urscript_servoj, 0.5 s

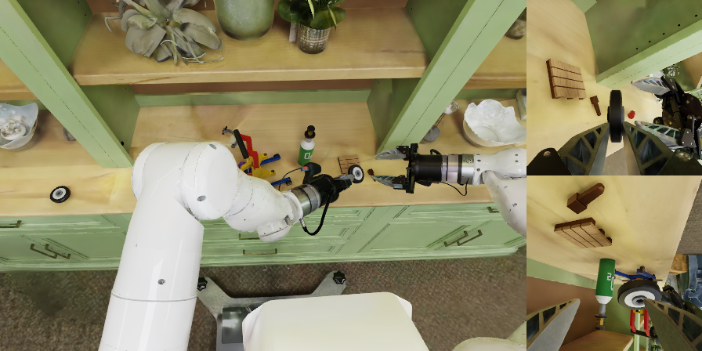R joints -45 -27 34 -52 -128 17 -75, 503 -294 112, 34 83 -44, -94 34 -9, 65. L joints -16 -100 68 -94 157 -25 -45, 471 -209 99, 49 -81 -31, -27 -48 84, 11. Camera 85 53 809, 50 -2 -87, -5 -100 0
servoj([-0.7812, -0.4773, 0.5869, -0.9094, -2.2384, 0.3021, -1.3013]) # right
rq_move(62) # right
servoj([-0.2759, -1.7424, 1.1842, -1.6368, 2.7482, -0.4400, -0.7825]) # left
rq_move(222) # left

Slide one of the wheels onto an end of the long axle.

servoj([-0.7878, -0.4738, 0.5831, -0.9132, -2.2427, 0.2967, -1.2882]) # right
rq_move(73) # right
servoj([-0.4232, -1.6653, 1.2023, -1.9783, 2.6878, -0.5651, -0.8716]) # left
rq_move(255) # left
